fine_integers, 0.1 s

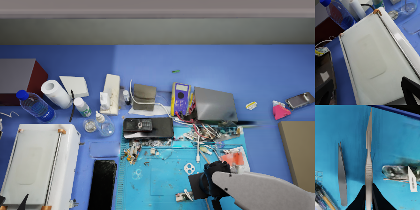R 411 -123 21, -1 0 -100, -23 97 0, 9. L 379 391 187, 77 1 -64, -33 -84 -42, 89. Camera 357 22 743, 42 0 -91, 1 -100 0
41054,-12343,2091,3580,-31144,64,858,37897,39056,18721,-25356,7261,-11864,8909

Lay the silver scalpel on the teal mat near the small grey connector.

41536,-12508,4163,3564,-31291,48,0,37902,39068,18727,-25361,7243,-11866,8909
